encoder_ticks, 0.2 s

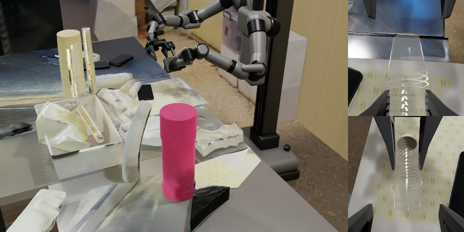R joints -48 23 -30 -87 14 24 -81, 575 34 138, -14 80 -59, 98 18 0, 60. L joints -22 38 -4 -116 6 40 -82, 563 111 107, 14 -78 -61, -98 -18 0, 32. Torso joints 438. Base. Camera 1163 2014 972, -27 -82 -50, -95 31 0
1504,2314,1709,1062,2205,2319,1128,60,1801,2477,1998,727,2113,2505,1118,32,438,0,0,2048

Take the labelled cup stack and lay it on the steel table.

1505,2305,1704,1074,2199,2309,1136,61,1801,2477,1998,727,2113,2505,1118,0,438,0,0,2048
